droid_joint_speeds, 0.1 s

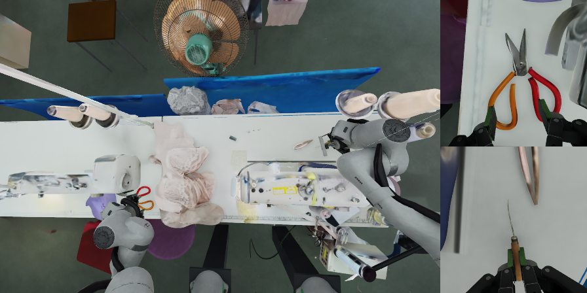R joints -31 50 30 -88 -30 129 -98, 698 -330 33, -1 -1 -100, 94 33 -1, 10. L joints -10 27 43 -139 -36 164 -43, 390 596 40, 5 20 -98, 95 28 10, 63. Camera 625 113 912, 6 9 -99, 0 -100 -9

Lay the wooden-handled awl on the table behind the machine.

[0.36, -0.40, -0.19, -0.60, 0.02, 0.30, 1.66, 1.00, 0.00, 0.00, 0.00, 0.00, 0.00, 0.00, 0.00, 0.28]
